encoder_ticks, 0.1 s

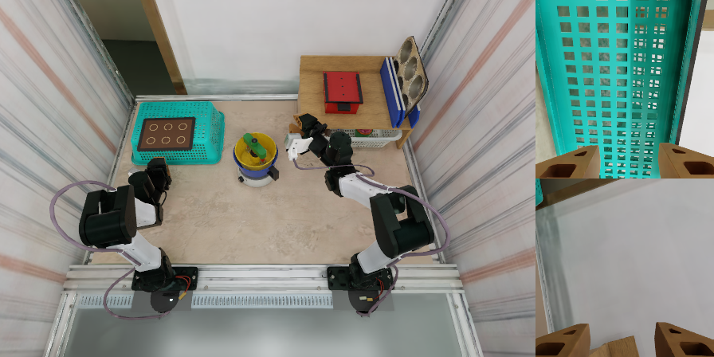R joints 19 89 43 50 -20 -70, 420 -104 254, 78 63 5, 16 -28 95, 33. L joints 12 93 16 62 12 -89, 378 350 85, 96 0 -27, 27 3 96, 30. Camera -168 -28 960, 48 1 -88, 0 -100 -1
2266,3060,2532,2617,1819,1249,33,2184,3110,2227,2757,2181,1040,30

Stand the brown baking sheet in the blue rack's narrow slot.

2265,3062,2532,2612,1820,1252,32,2185,3108,2238,2828,2181,1038,29
